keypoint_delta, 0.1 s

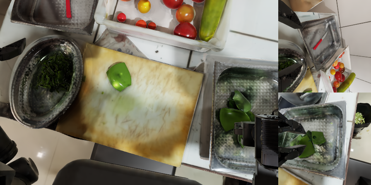R 324 683 30, 26 95 17, -96 26 7, 35. L -367 636 317, 50 58 65, 80 -1 -60, 103. Camera 770, 0 98 19, 100 0 0

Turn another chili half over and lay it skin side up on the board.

R483505497524487494519499499
